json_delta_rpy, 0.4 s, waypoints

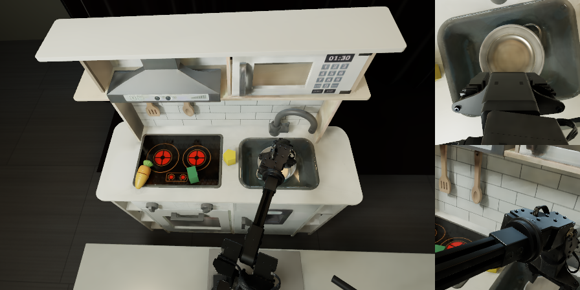R 329 -130 119, 29 -8 -95, -25 -97 1, 49. Camera 0 -1 797, 50 5 -86, -1 -100 -7

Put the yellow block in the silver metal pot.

{"arm": {"position": {"x": 33.0, "y": 137.3, "z": 10.3}, "rotation": {"roll": 1.0, "pitch": 6.4, "yaw": 11.0}, "grip": 0.97}}
